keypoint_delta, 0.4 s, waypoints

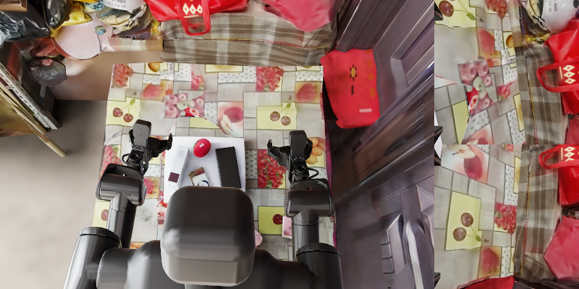R 241 1194 426, -5 57 82, 100 -3 8, 107. L -210 1201 457, 17 57 80, 98 1 -22, 107. Camera 1380, 0 95 32, 100 0 0

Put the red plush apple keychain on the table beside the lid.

R467511487498512488498513491 L528503493501516471538514493
